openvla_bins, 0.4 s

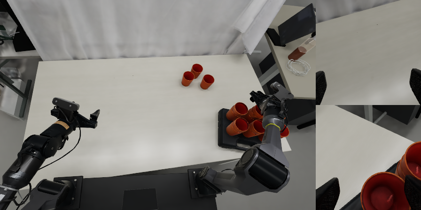R 497 -7 780, 42 -9 90, 67 70 -24, 77. L -286 16 654, 15 -44 88, 96 29 -2, 98. Camera 865, 11 -43 -90

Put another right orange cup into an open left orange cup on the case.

63 85 158 135 101 74 218 128 128 128 128 128 128 254
